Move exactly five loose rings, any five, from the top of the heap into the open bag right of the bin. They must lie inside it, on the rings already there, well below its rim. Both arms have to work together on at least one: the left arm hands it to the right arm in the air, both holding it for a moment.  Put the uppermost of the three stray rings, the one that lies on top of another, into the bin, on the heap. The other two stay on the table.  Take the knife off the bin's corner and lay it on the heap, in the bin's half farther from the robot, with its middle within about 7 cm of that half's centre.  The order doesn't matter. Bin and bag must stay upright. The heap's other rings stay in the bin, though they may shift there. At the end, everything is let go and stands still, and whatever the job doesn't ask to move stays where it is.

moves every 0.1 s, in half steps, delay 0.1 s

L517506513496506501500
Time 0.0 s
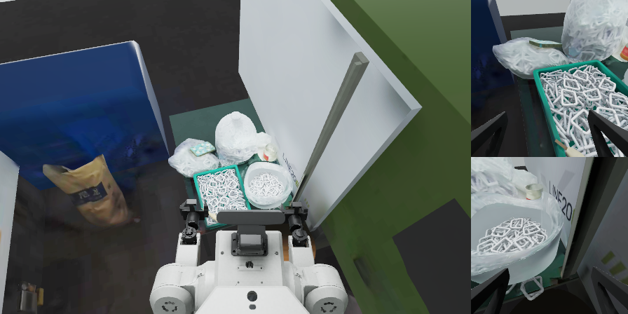C558 R574840393499538593600501501089e569826235 L455836396503535594600498498089e457827237

L531516528488512503500
L555520551482522504492
L565518569481528506492
L573518578482532510490
L571518580482532510494
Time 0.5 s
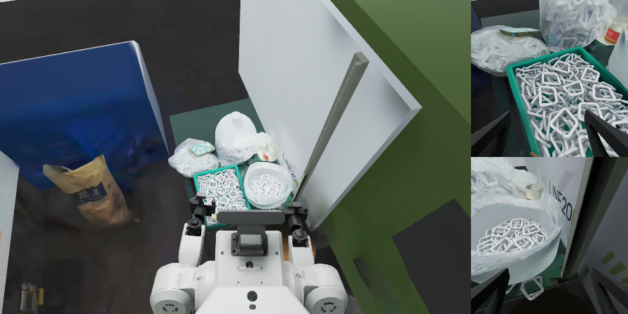C558 R574840393499538593600501501089e569826235 L468842404517548586598499481080e452831250

L571520580480532513491
L572522584479532515494e446510650
L579524589477536515491e446502662
L583526594475538518494e450492677
L586530599476542520491e451480692
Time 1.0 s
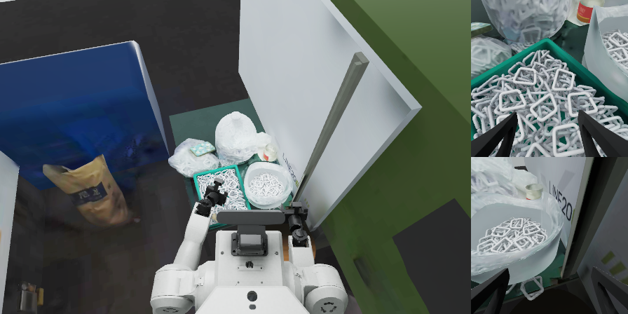C558 R574840393499538593600501501089e569826235 L487848418533562571590502457065e442835276

L593534604475544524494e438462709
L574548590478536521500e454464678
L553562578482528519500e469466644
L526550562487518515500e483474604
L507528541492510510500e490482564
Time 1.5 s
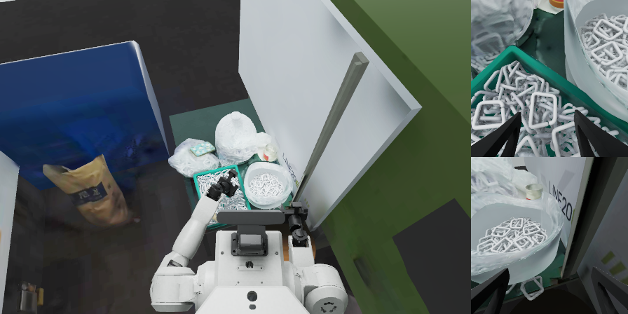C558 R574840393499538593600501501089e569826235 L502857430540573556579504438058e436832300

L491500525
L490492508
L493500504
L493500504
L496500501
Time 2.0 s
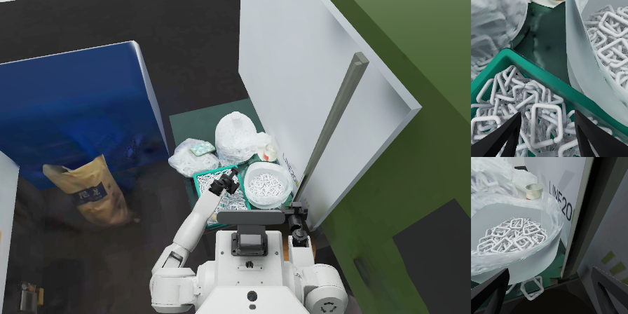C558 R574840393499538593600501501089e569826235 L503859434540575553577504436058e435830307

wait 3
L497514503
L495530503
L494536501
L496534501
L500532500
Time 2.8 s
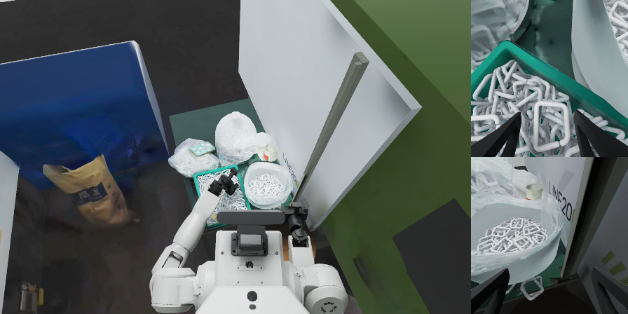C558 R574840393499538593600501501089e569826235 L501864434539576552577504436058e435830307

L500534498
L501526496500500500468
L499524494498498500468
L492524494497498505482
L492522492497498503487
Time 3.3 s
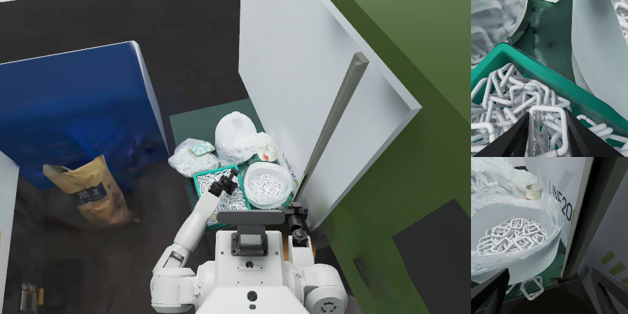C558 R574840393499538593600501501089e569826235 L502865436541573554576504436040e435830307

L492520492497498503487
L492520492497498503487
L492520494
L494518493
L494518493
L492518494
L494494493497504503490
L494470491497510503490
L492432494497518503490
L493398506500522502490
L504370518504524501490
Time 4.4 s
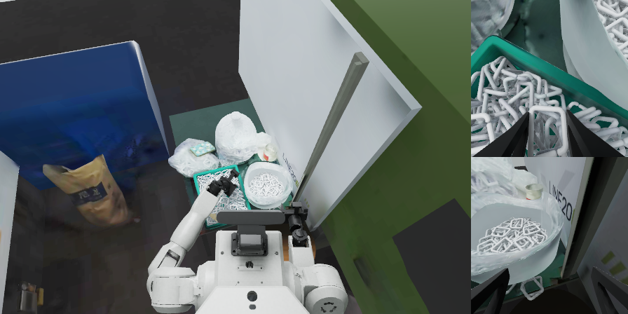C558 R574840393499538593600501501089e569826235 L501864432543577547572502431040e431829308

L515364523506526501490
L553404517504528501490
L584442510503530503490e493454586
L609466510502528502490
L619478508502526498490
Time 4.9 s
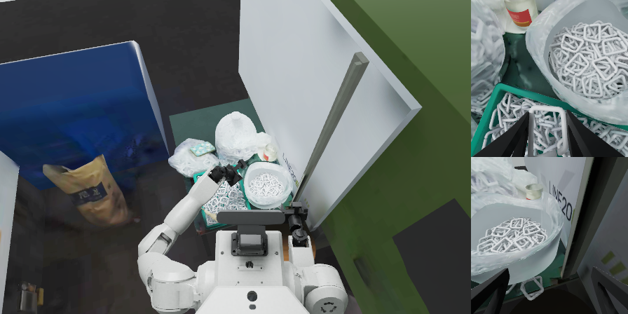C558 R574840393499538593600501501089e569826235 L512842433551578535552505414040e421817328

L617480510502524498490
L619482508502524500490
L618480512502526500490
L620480512503526497490
L604510515504520499490
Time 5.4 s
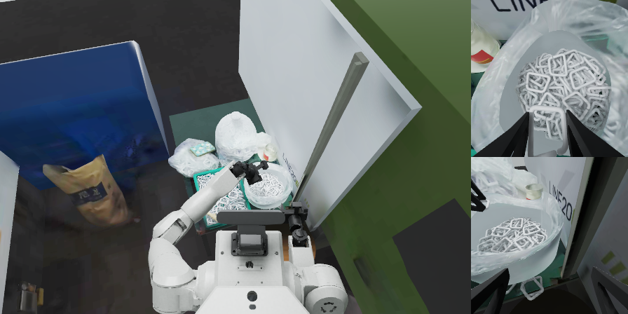C558 R574840393499538593600501501089e569826235 L540843433557579522532503405040e435813342

L591540512502514500490
L565568508500506498490
L548582502
L529572500
L516562496
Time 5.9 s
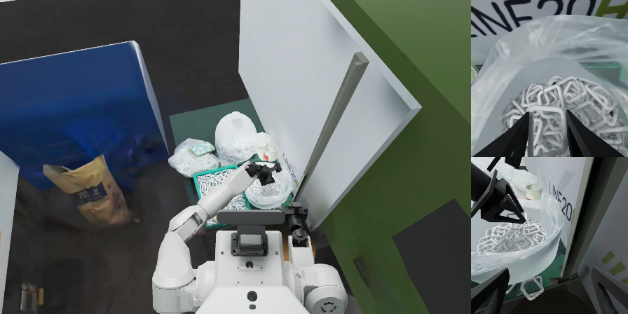C558 R574840393499538593600501501089e569826235 L556857436559579518524504403040e450812347

L512530497500502498515
L510508500502502498515
L510494500502502498512
L510492500
L510490500
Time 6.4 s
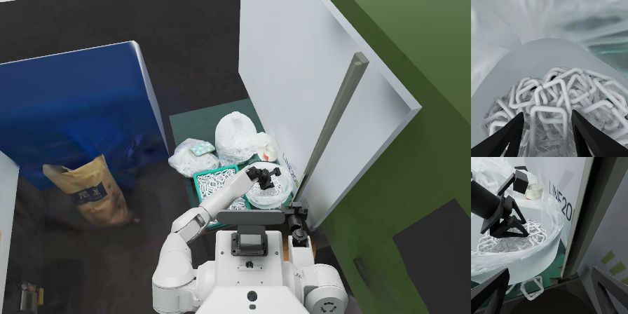C558 R574840393499538593600501501089e569826235 L556865436558579518524504403053e452813346

L510490500
L508490500
L508490500
L506492501
L506496499
L504498499
hold
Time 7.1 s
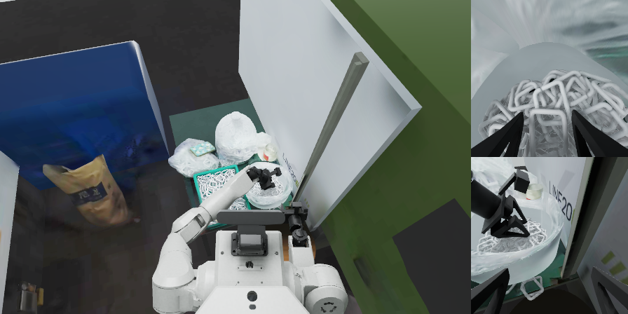C558 R574840393499538593600501501089e569826235 L557865435559579517524504403053e452813346

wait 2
L491474498500504500500
L483446496500508500500
L469410499504512499500
L454394506504514499500
L427408494502516500500
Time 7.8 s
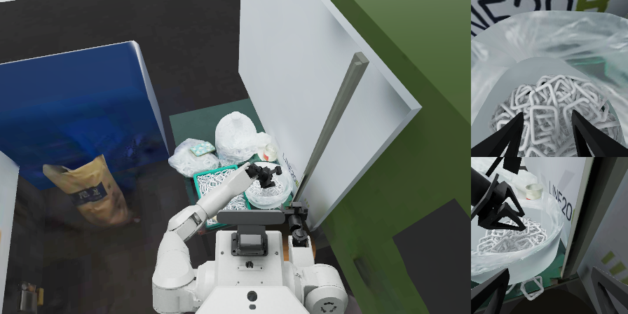C558 R574840393499538593600501501089e569826235 L556853432561578512515503401053e446811348

L408426482504518499500
L388466468502516500500
L378496460500514502500
L377512454500514502500
L380514449500516500500
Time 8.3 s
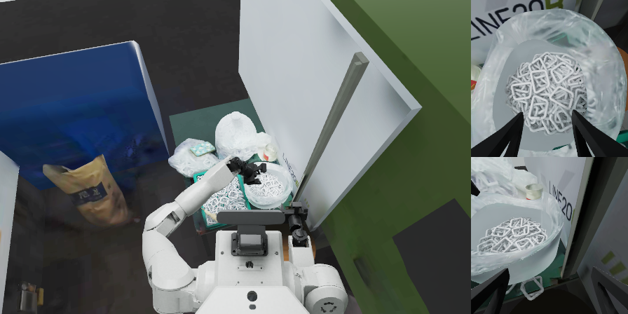C558 R574840393499538593600501501089e569826235 L534838426564577504500505400053e423804347

L382516449498516500500
L381516453498514500500
L382528459500514500500
L386544460500516500500e431490442
L393556461498514500500e444494445
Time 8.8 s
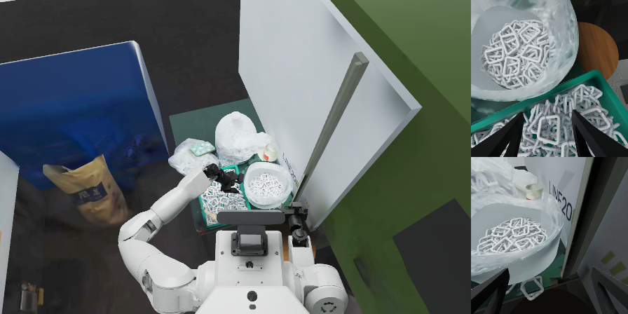C558 R574840393499538593600501501089e569826235 L509841415565576494485505401053e402800337

L399566461498514500500
L430568473498510500500
L460568485
L486542493
L501518494
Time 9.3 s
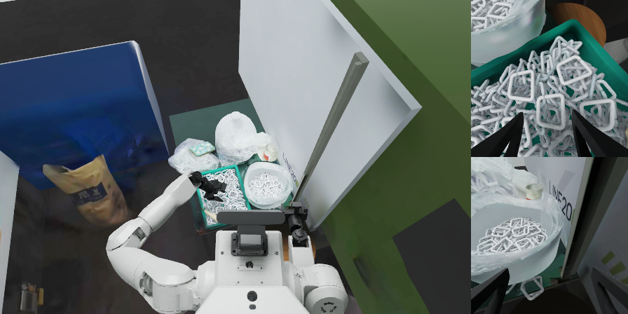C558 R574840393499538593600501501089e569826235 L488856408564576487475504403053e392799327

L505502497
L502500500
hold
hold
L501518506500498500505
L507536511500498500505
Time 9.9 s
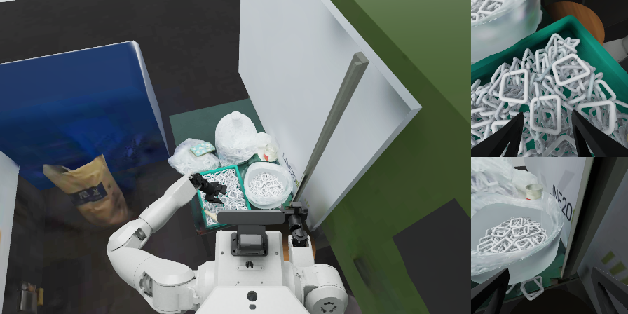C558 R574840393499538593600501501089e569826235 L489858407564576486475504403054e393800326

L506542509
L507544503
L503528497498500500470
L502514498498500500470
L500508502500498502482
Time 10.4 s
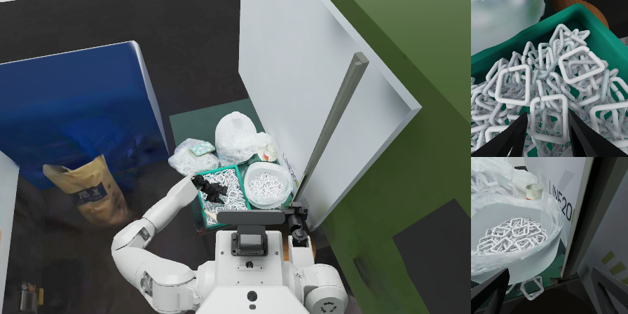C558 R574840393499538593600501501089e569826235 L490864409565575487475504403042e396802327

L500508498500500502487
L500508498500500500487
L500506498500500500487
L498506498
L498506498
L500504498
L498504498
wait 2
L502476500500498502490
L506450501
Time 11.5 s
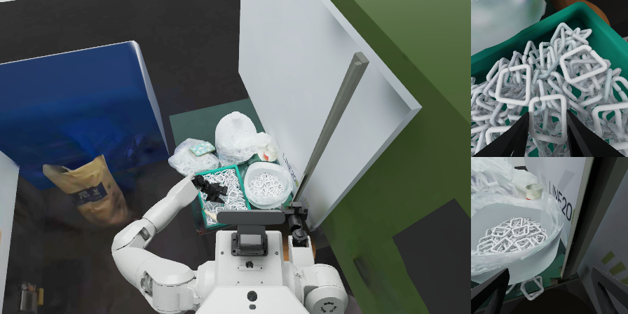C558 R574840393499538593600501501089e569826235 L490865409565575487475505403040e396802327

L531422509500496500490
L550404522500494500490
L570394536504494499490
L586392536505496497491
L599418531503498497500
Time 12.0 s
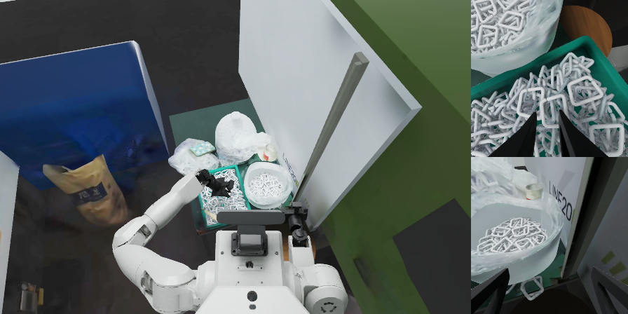C558 R574840393499538593600501501089e569826235 L499850412562578490481503402024e398801331

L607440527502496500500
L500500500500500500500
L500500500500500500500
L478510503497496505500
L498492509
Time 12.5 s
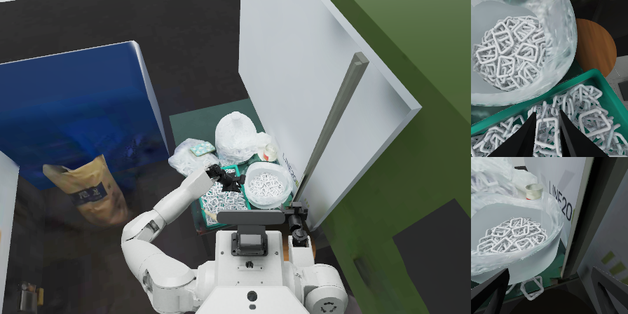C558 R574840393499538593600501501089e569826235 L509845415561579493484503401025e404802337

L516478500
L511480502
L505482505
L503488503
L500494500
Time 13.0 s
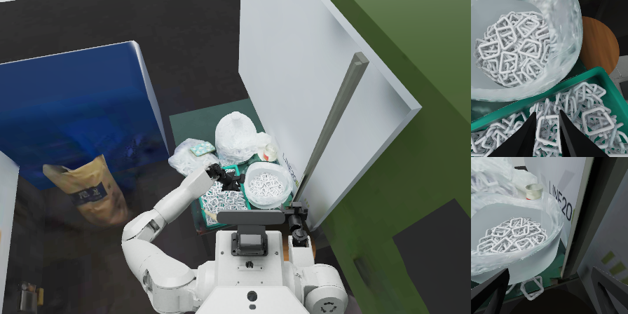C558 R574840393499538593600501501089e569826235 L510844415562579493485503401025e405802337

L500496500
hold
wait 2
L498502498500488498500
L496504499500478498500
L493512489499464494508
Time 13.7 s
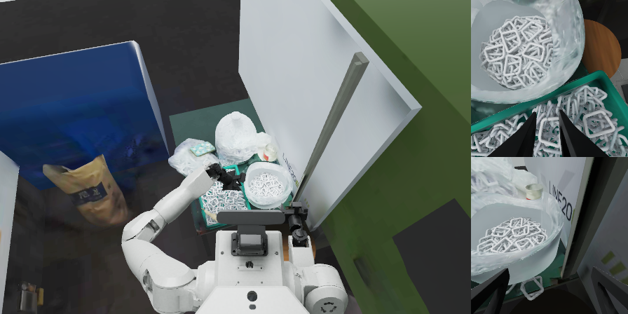C558 R574840393499538593600501501089e569826235 L511842416563577497489505401025e405803336

L486522485497454495508
L486530473494450493509
L489530472496450493506
L492526473498448492508
L493524477498446492506e538568395
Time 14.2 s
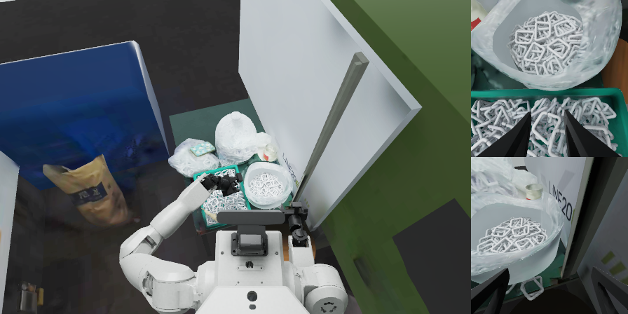C558 R574840393499538593600501501089e569826235 L507844417563574524529506405037e404812320

L496524474500442490508e556574387
L496526472500438490506e575578377
L491528471500434490508e596580370
L489528472500432492506e617578365
L489528470497428495507e629570372
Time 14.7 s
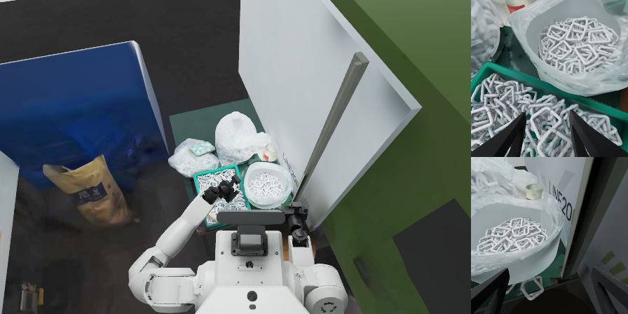C558 R574840393499538593600501501089e569826235 L505845416552569550565507424049e414824301

L491528467495426495505e608552396
L491526467495430495507e596538415
L488524474495430497505e617536418
L486522476495430497507e644532418
L495522477495432495505e662526420
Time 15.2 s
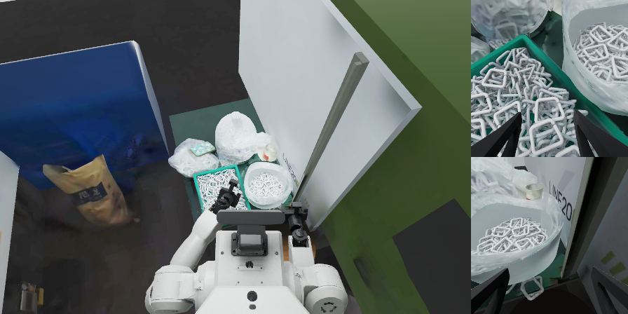C558 R574840393499538593600501501089e569826235 L500849414523568570593506464058e434833284

L501528475495444495505e637516436
L498536480495454497500e611508448
L502530483495474497500e567502469
L508520488495492497500
L495508497
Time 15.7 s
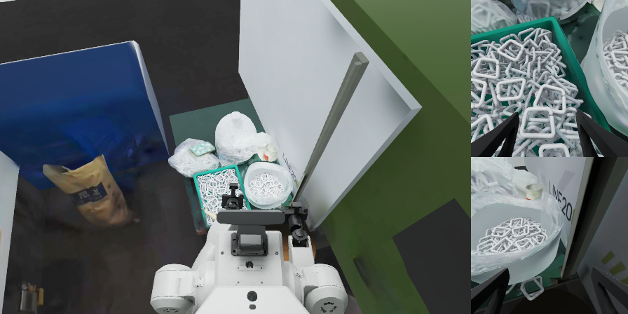C558 R574840393499538593600501501089e569826235 L500853410501569572600503496063e457836274

L490502500
L498502498
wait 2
L489516496500502502500
L480530494
L474540494499502504500
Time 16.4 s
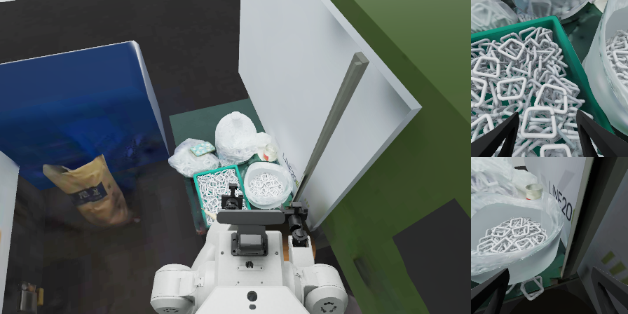C558 R574840393499538593600501501089e569826235 L499854410501569573600502496063e455836273

L477548491497502505500
L486544493e464498502
L493538495e466498506
L497526497498500502469
L497508503500500502469
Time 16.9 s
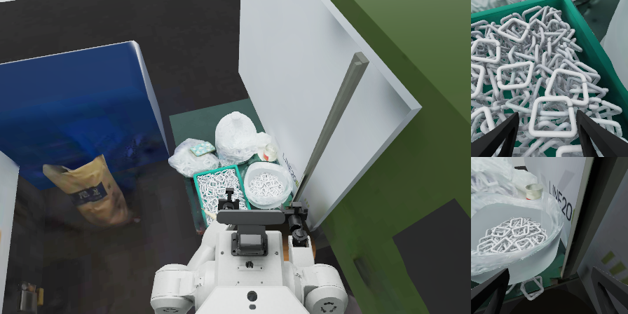C558 R574840393499538593600501501089e569826235 L495864409499569572600505496057e448835272

L502506502500502500482
L502504500500502498482
L504504499498500498482
L503506497
L504504499e493500504
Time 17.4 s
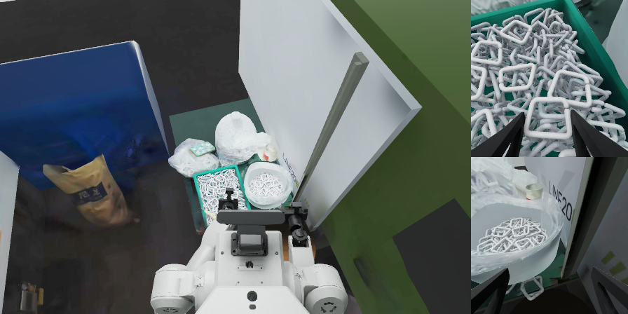C558 R574840393499538593600501501089e569826235 L494864409499568573600505496050e447835273

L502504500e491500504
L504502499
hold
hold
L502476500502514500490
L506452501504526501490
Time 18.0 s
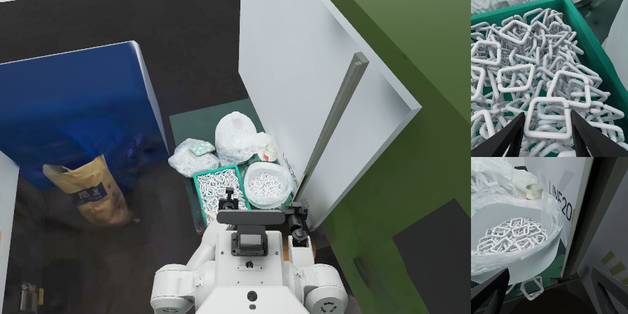C558 R574840393499538593600501501089e569826235 L495864409501569572600504495050e445835275

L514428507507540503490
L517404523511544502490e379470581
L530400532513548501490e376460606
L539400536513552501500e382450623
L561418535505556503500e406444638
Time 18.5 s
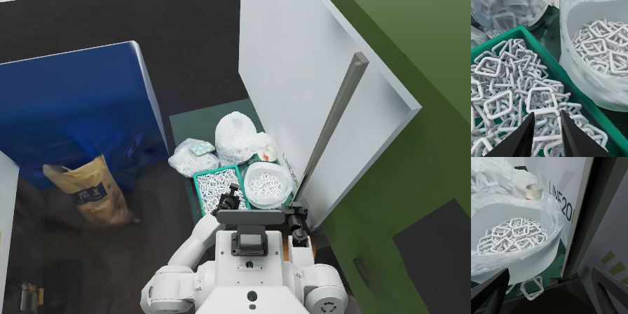C558 R574840393499538593600501501089e569826235 L504850410528567569592503460029e425831286

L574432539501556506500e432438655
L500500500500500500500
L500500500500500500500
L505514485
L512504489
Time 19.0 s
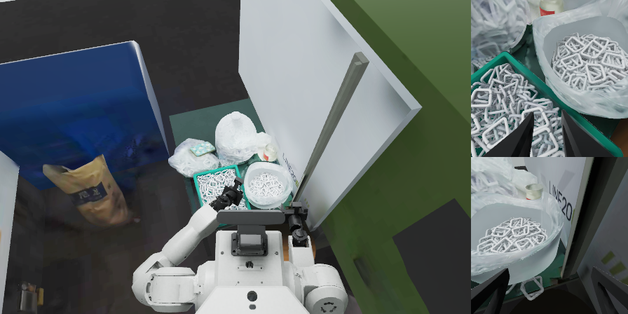C558 R574840393499538593600501501089e569826235 L510844412539566564584503445030e416826299

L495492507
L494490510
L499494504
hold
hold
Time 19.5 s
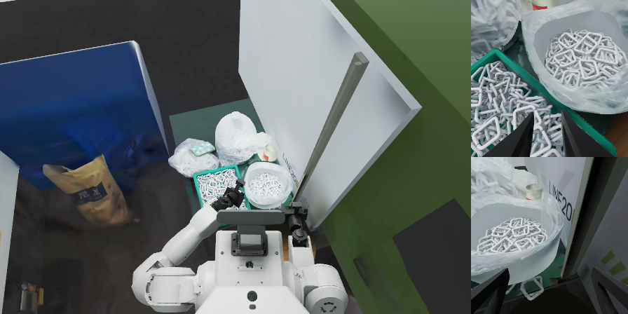C558 R574840393499538593600501501089e569826235 L511844412540567563583503444030e417826298

L496506491498490500505
L490510484498480502505
L492522465494470501510e545526447
L500534447489464498508e559530433
L497536443487460499512
L494534446489458498508
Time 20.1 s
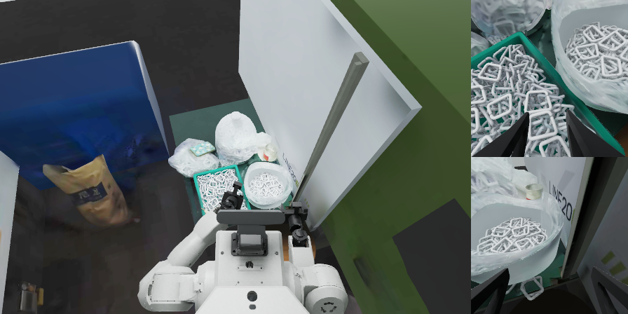C558 R574840393499538593600501501089e569826235 L505846409522568569593506464040e423830291

L494532448489456496511
L496534446489456496508
L499538459491468496507
L506542470495480495500e577502442
L499528486498492498500e545500463
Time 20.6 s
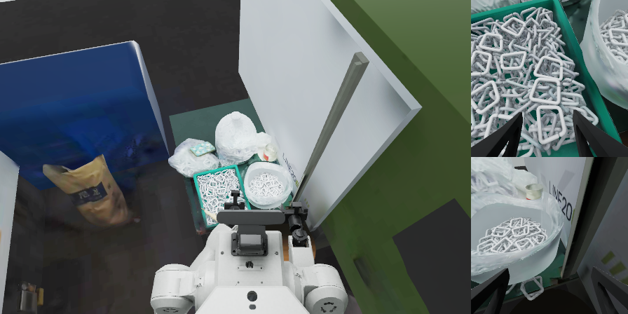C558 R574840393499538593600501501089e569826235 L502854398496573568600505500056e448835271

L498514490498494498500
L510508492
L503502497
L503502497
L504502499
hold
L506518499500492498500
Re500500500 L506518499500492498500e518500496
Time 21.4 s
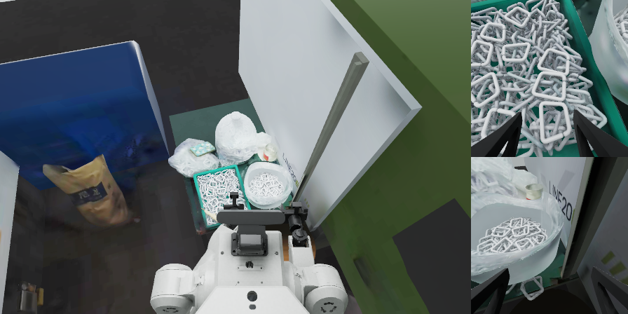C558 R574840393499538593600501501089e569826235 L501857397493574567600505505056e453835267

L510532498498490500500e530500495
L506538499498492500500
L503546497
L503530495498500500467
L499512496498500502467e506500492
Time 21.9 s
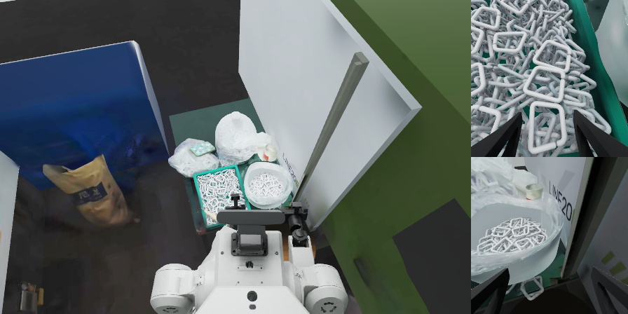C558 R574840393499538593600501501089e569826235 L502863398489574567599504512050e457835266

L501506496500502500481e506500492
L503506495500500498486
L501506496498500500486
L501506496498500500486
L502504498
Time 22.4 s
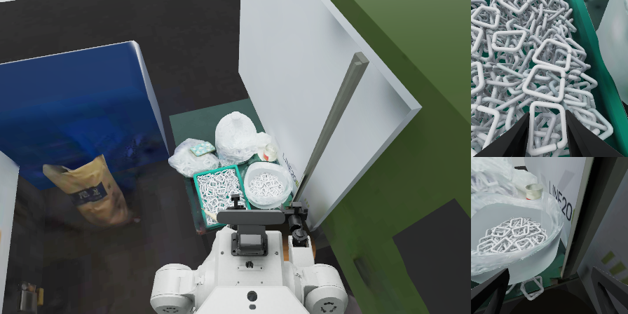C558 R574840393499538593600501501089e569826235 L502864398489573567599504511039e457835266

L500504498
L500504498
L500504498
L500504498
hold
L502484498502512500490
L504466499504524501490
L506444507506538501490e426498519
L506426519511546502490e403494542
L514412534516548500490
L514412542517548502490
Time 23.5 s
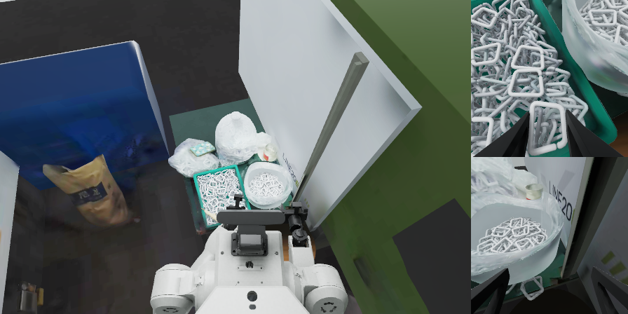C558 R574840393499538593600501501089e569826235 L507857396511573568598502482039e444834270

L524420542516552500490e361466622
L529424545516550498490e364452635
L546436551508554500490e388444659
L563440560503560503490e412434682
L587450568500564508490e441424710
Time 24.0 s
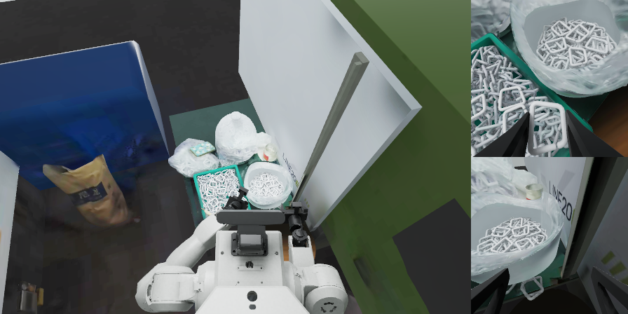C558 R574840393499538593600501501089e569826235 L515845402536568563585503448039e421828291

L613460573496572509490e462408738
L629468580493580514490e479384763
L643472591491588516490e498360790
L654476599490596521490e519332811
L664480609491604525490e545304828
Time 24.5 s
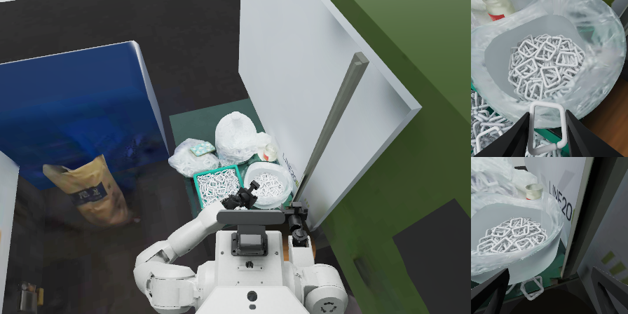C558 R574840393499538593600501501089e569826235 L530843407551570550568502427039e417822314

L666508610492602526490e571308814
L669534614494598528490e596314798
L658568608496586526490e610338762
L642602603497576525490e621364725
L614614597501564524490e614384687
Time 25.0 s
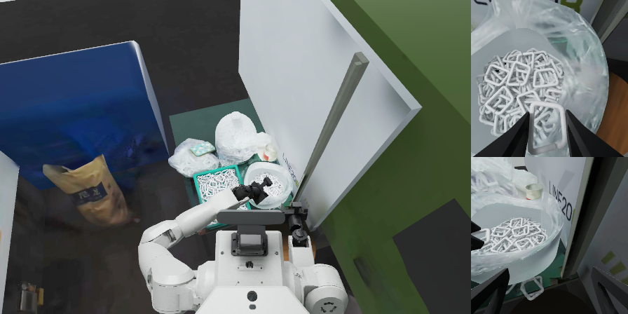C558 R574840393499538593600501501089e569826235 L546847411560573532548500412039e422813336

L586616589503552522490e606406652
L559592579504540518515e587422620
L536562568505528515515e565438586
L518526553506516509512e541458554
L510490535507504503500
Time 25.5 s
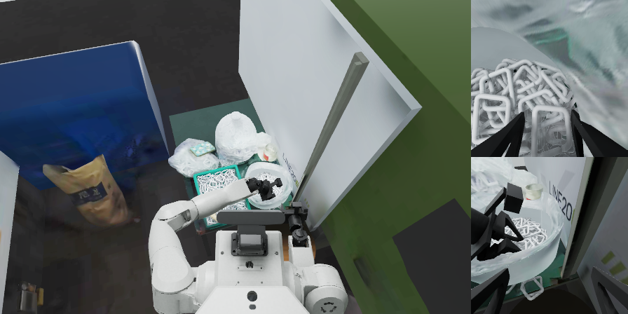C558 R574840393499538593600501501089e569826235 L557865419559579516526501403051e434803354

L501490512
L498496502
L500494502
L499494504
L499494504
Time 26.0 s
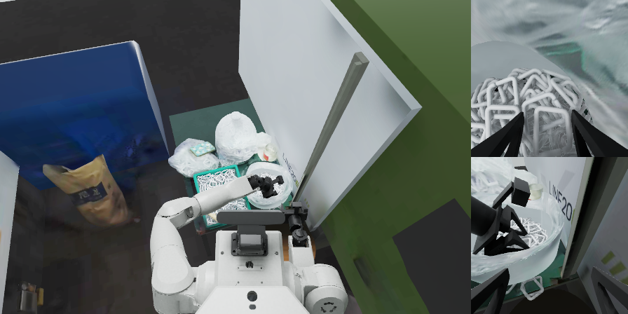C558 R574840393499538593600501501089e569826235 L559864423559579517524503403052e437800357

L499494504
L500496502
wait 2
L493472497
L485446497502502498500
L471414498502504498500
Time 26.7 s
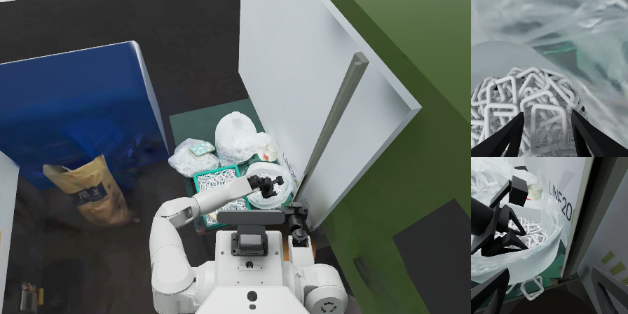C558 R574840393499538593600501501089e569826235 L559862421559579517523504403052e434799357

L458392503502504498500
L430400510503506497500
L408422511503506497500
L384462512
L370492515500502500500
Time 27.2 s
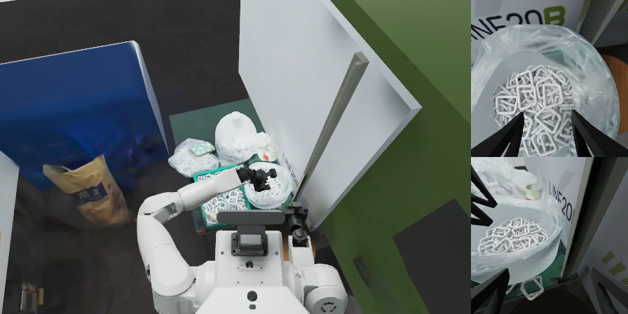C558 R574840393499538593600501501089e569826235 L545840421562577515517505402052e418790358

L369506511498504500500
L372506513500504500500
L374500514
L377506509502504500500
L380524503502504500500
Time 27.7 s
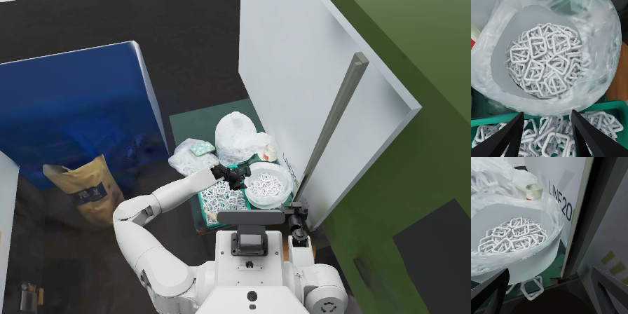C558 R574840393499538593600501501089e569826235 L514842422563577511513503401052e397782349

L383538500502504500500
L390552492
L393562489498502500500e461508447
L428566488e481522461
L459572489
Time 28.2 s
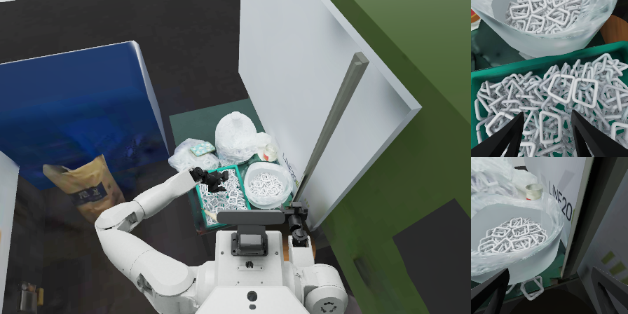C558 R574840393499538593600501501089e569826235 L488851422564576509508505400052e385778339

L490544492
L507512496
L508500498
L504496501
hold
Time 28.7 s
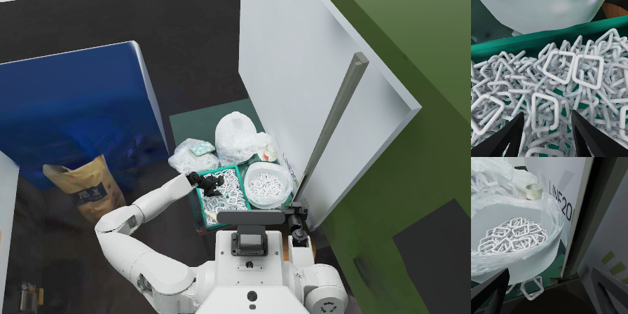C558 R574840393499538593600501501089e569826235 L484859420564576508508503400052e384781337

hold
L501518506
L503536512
L504544509
L504546499
